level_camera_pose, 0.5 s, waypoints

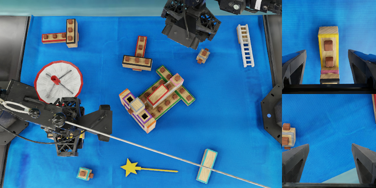R 108 649 384, -13 99 -3, -89 -10 45, 55. L -200 718 116, 0 100 1, 1 1 -100, 54. Camera 791, -2 95 30, 100 2 0
R527662346487599497411490545055 L450679279500600501501501400054

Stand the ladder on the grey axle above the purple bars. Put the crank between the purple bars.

R547666360492600501405492529055 L449680279499600501502501400055
